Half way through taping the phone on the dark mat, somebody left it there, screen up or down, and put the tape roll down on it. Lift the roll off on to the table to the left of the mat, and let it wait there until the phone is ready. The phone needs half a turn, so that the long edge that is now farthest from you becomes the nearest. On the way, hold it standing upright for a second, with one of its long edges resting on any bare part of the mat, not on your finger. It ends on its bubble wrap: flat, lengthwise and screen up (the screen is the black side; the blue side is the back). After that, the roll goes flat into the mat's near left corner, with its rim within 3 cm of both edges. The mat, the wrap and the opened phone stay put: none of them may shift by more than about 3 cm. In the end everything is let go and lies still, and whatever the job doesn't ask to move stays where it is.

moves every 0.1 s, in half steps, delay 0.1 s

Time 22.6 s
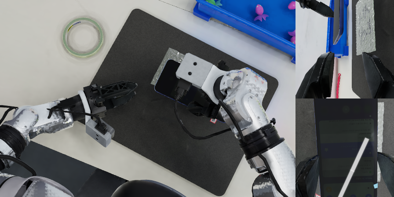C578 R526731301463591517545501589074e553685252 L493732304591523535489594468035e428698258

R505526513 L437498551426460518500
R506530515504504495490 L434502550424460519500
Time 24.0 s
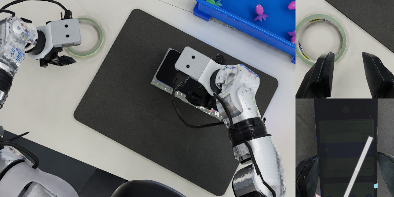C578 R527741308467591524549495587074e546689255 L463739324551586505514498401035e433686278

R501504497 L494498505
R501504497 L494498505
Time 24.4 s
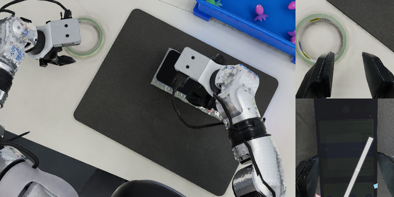C578 R527741308467591524548495587074e546689255 L462739324551586505514498401035e433686278

L496498505
L497496504
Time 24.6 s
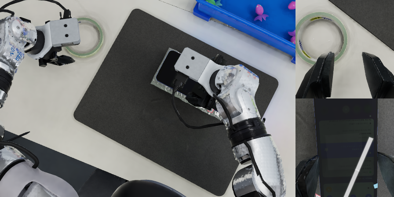C578 R527741308467591524548495587074e546689255 L462739324550586506514498401035e433686278

L499496503
L499498503
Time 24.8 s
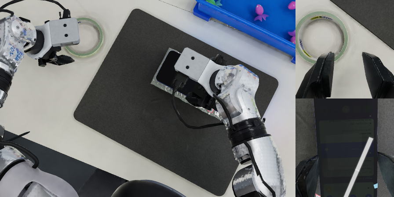C578 R527741308467591524548495587074e546689255 L462739324550586506515499401035e433686278

L501498502
hold
R500508500
R501516502
R503524501501502502490
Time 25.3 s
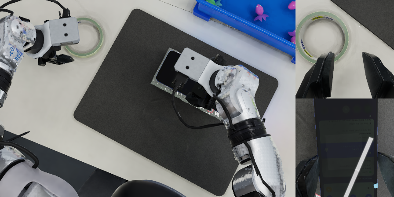C578 R527742308467591524548495587074e546689255 L462739324550586506514499401035e433686278

R503528501
R501524502
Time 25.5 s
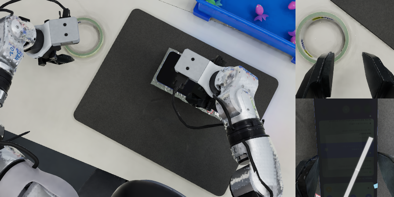C578 R528745308467591524549495587074e545690255 L462738324550586506514499401035e433686278

R499516503
R501508502 L510510502
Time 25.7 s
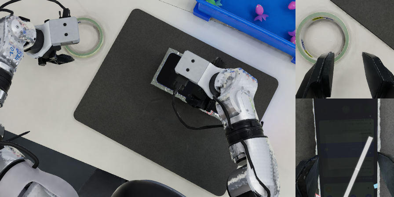C578 R527747308467591524549495587074e544691255 L462738324550586506514499401035e433686278

L517522502
R497500499500500500514 L527538504
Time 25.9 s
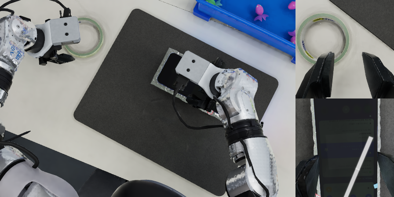C578 R528747308467591524549495587074e544691255 L464739325551586507514500401035e434687278

R496500500500500500510 L530550500
R497500499500500500509 L525548500
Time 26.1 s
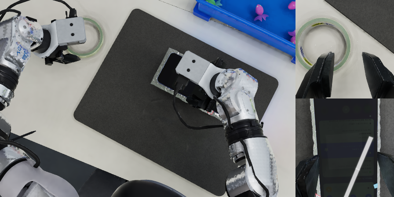C578 R527747308467591525548494587082e544691255 L467743326551586507515499401035e436689279

L517542498
R506488495 L513532500
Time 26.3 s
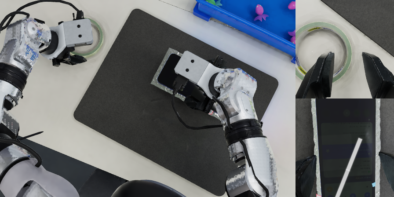C578 R527747308467591525549494587083e544691255 L468746326551586507515499401035e438691280

R511472490 L512526498
R516448478 L507518496
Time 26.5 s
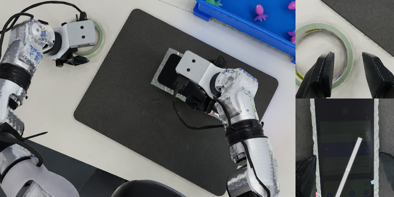C578 R529745308468591525549493587083e546690254 L469748326551586507515499401035e440692280

R513432468 L504512495
R507434467 L504506495500502500464
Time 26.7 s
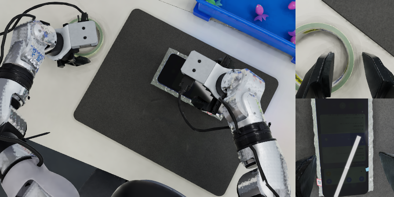C578 R533740306470592526550492586083e551689252 L469749326550586507515499401035e440692281

R498442470498498505500 L504506495498502501464
R491464482500498504500 L505486493498502501478
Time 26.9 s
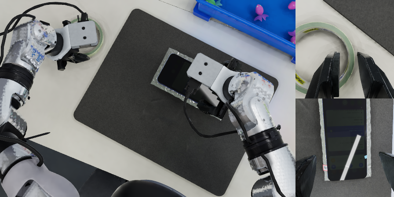C578 R533735303469592525549493587083e555687250 L469749326550586507515499401009e440692281

R494480492 L508470489498502501492
R493492499 L521462453499502498492
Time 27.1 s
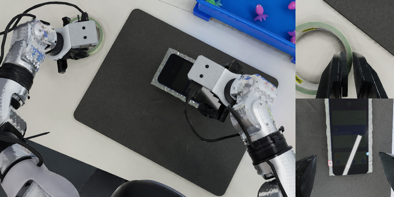C578 R532733302468592525549493587083e556687249 L469747326548587507515500401009e438691280

R498494501 L538466421500500496492
R498496501 L555474385
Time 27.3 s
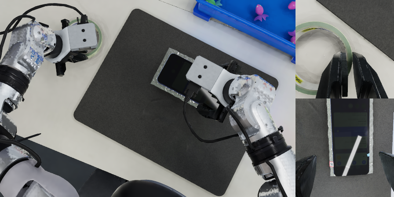C578 R532733302468592525548493587083e556687249 L469745319547588506515498401009e434689276

R498496501 L571476373501502493492
L573482363502502495492
